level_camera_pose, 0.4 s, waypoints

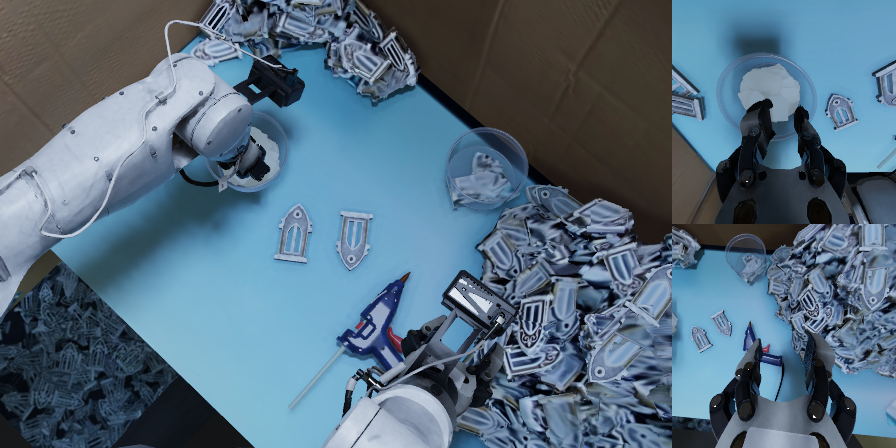R 145 851 133, 44 70 56, 79 0 -61, 59. L -121 973 399, 12 98 13, 75 0 -67, 28. Camera 1022, 0 95 30, 100 0 0
R536713283544570556579500439059 L470743350512598513575500433028

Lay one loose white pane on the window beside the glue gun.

R536713283544570556579500439060 L469745350512598514575500434028
